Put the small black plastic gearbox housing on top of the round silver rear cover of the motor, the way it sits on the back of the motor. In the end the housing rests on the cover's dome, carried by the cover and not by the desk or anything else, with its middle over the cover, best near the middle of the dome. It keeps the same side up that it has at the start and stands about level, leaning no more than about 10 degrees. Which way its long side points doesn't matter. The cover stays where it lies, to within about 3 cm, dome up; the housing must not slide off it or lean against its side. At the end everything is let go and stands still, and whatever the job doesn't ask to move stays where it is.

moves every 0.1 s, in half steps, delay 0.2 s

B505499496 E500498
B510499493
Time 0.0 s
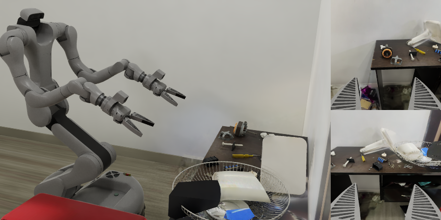C520 R480667641583544466462500408119e339646712 L523667745584543466461502408119e384646817 E500527

B515498490
B519497488
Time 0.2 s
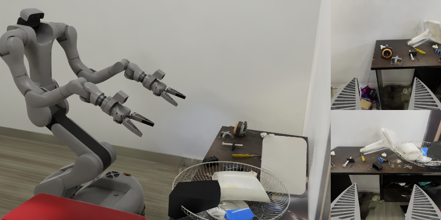C520 R480668641583544465462500408119e339646712 L524667745584543465461502408119e384646817 E500527

B521497487
B522496487
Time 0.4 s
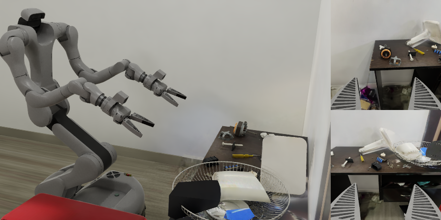C520 R480668639583544465461500408119e340646712 L525667743583543465460502408119e386646816 E500527

B522496487
B522496487
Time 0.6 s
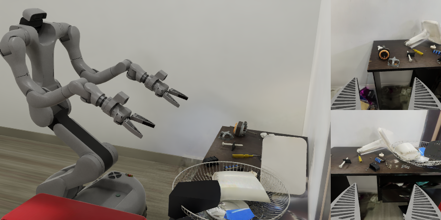C520 R481668637582544464460500409119e342646711 L527668740583543464459502409119e389646815 E500527

B523496487
B523496487
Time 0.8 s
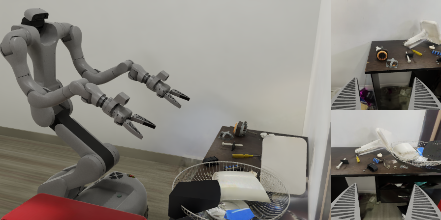C520 R482668634582544462458500409119e344646711 L529668737582543463458502409119e392646814 E500527

B523496487
B523496488
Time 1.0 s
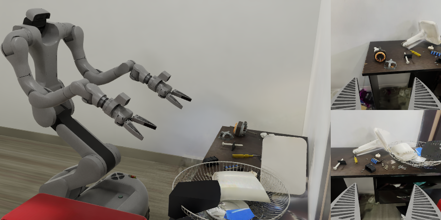C520 R482668632581544461457500410119e345646710 L531668733582543461456502410119e395646812 E500527

B522496488
B522496488
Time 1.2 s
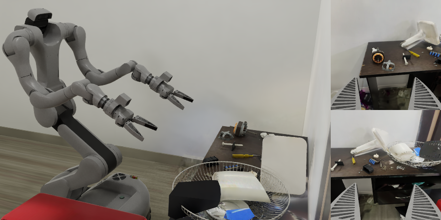C520 R483668629581544460456500410119e347646709 L533668730581543460455502411119e398646811 E500527

B522496487
B522496487
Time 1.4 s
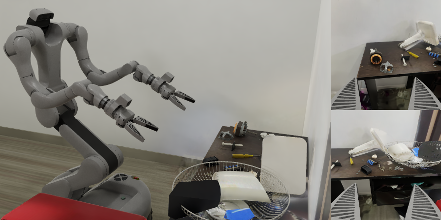C520 R484668627580544459455500411119e349646708 L535668727581543459454502411119e401646809 E500527

B523496487
B523496487
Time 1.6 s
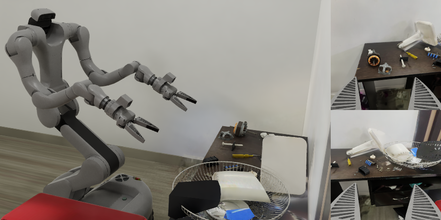C520 R485668624580544458454500411119e351646707 L537668724580543458453502412119e404646808 E500527

B523496487
B523496487
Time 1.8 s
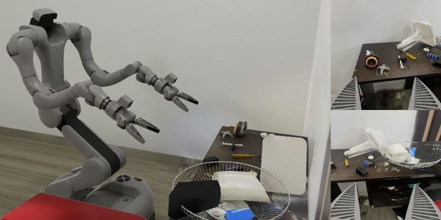C520 R485668621579544457453500412119e352646706 L539668721580543457452502412119e407646806 E500527

B522496487
B522496487
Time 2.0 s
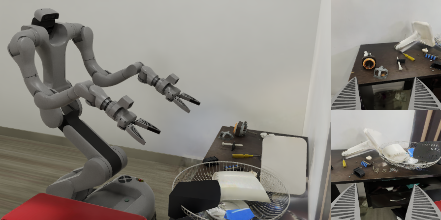C520 R486668619579544456452500412119e354646706 L541668717579543456451502413119e410646805 E500527

B522496487
B522496487
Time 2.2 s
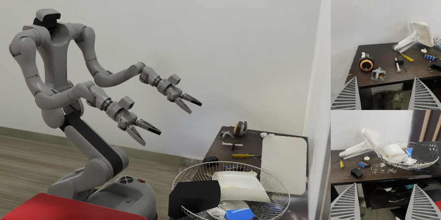C520 R486668616578544455450500413119e356646705 L543668714579543455450502414119e413646803 E500527

B523496487
B523496488
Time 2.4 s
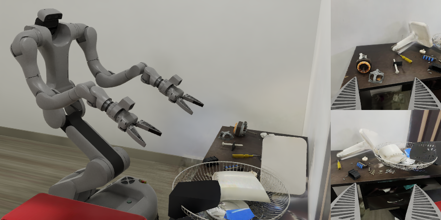C520 R487668613577544454449500414119e357646704 L544668711578543454449502414119e416646801 E500527

B523496488
B523496488
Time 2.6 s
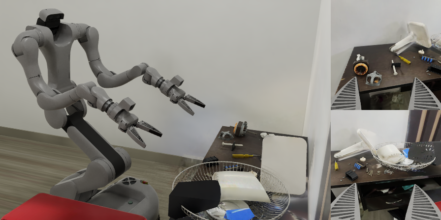C520 R487668611577544453448500414119e359646703 L546668707577543453448502415119e419646799 E500527

B523496487
B523496487
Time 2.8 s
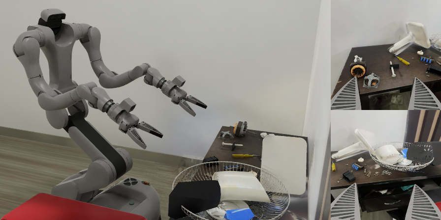C520 R488668608576544452447500415119e361646702 L548668704577543452447502416119e422646798 E500527

B523496487
B522496487
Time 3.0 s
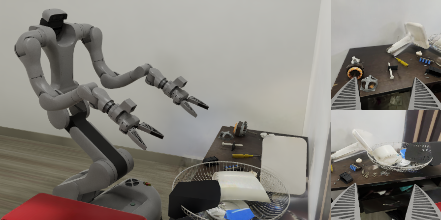C520 R488668606576544451446500416119e362646701 L550668700576543451445502416119e425646796 E500527

B522496487
B522496487
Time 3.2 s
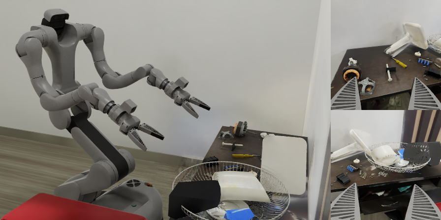C520 R489668603575544450445500416119e364646700 L551668697576543450444502417119e428646794 E500527

B522496487
B523497487
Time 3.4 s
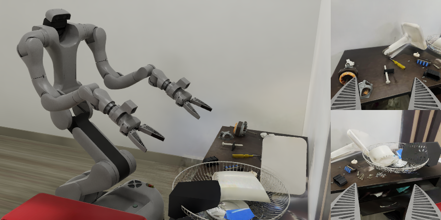C520 R489668600574544450444500417119e366646698 L553668693575543449443502418119e430646792 E500527

B523497487
B523497488
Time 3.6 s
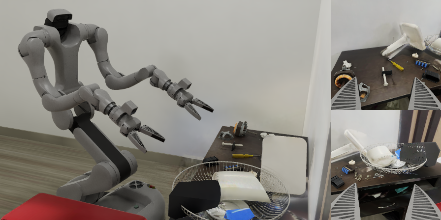C520 R489668598574544449443500418119e367646697 L554668690574543448442502418119e433646790 E500527

B523496488
B523496487
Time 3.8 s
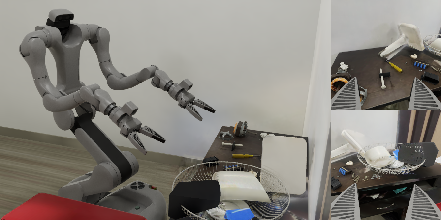C520 R490668595573544448442500419119e369646696 L556668686574543448441502419119e436646788 E500527

B523496487
B523496487
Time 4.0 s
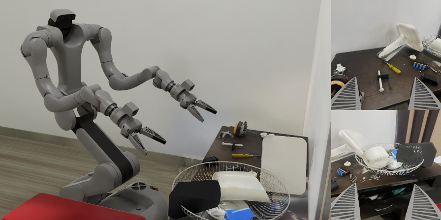C520 R490668592572544447441500419119e371646695 L557668683573543447440502420119e439646786 E500527

B523496487
B522497487
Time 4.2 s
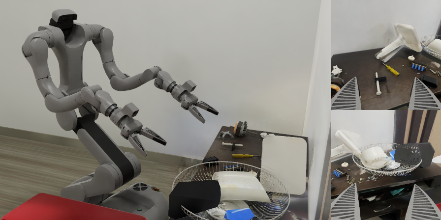C520 R490668590572544446440500420119e372646694 L559668679572543446439502421119e441646784 E500527

B522497487
B522497488
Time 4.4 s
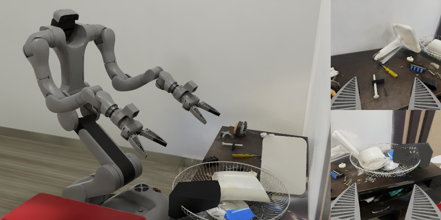C520 R491668587571544445439500421119e374646693 L560668676572543445438502421119e444646782 E500527

B523496487
B523496487
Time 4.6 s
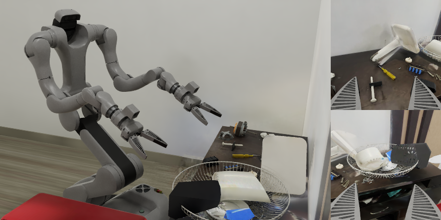C520 R491668584570544444438500422119e375646692 L561668672571543444437502422119e447646780 E500527

B523496487
B523496487
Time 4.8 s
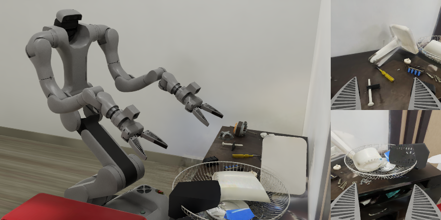C520 R491668582570544443437500422119e377646691 L563668669570543443436502423119e449646778 E500527

B523497487
B523497487
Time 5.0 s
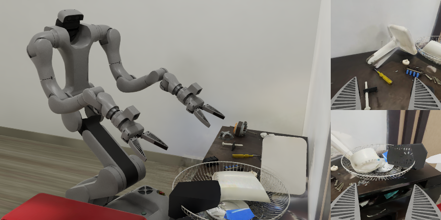C520 R491668579569544442436500423119e378646689 L564668665569543442435502424119e452646776 E500527

B523497487
B523497487
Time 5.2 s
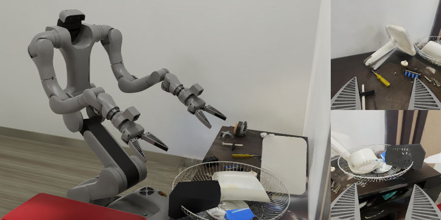C520 R491668576568544441435500424119e380646688 L565668662569543441434502425119e455646774 E500527

B518497491
B513498495
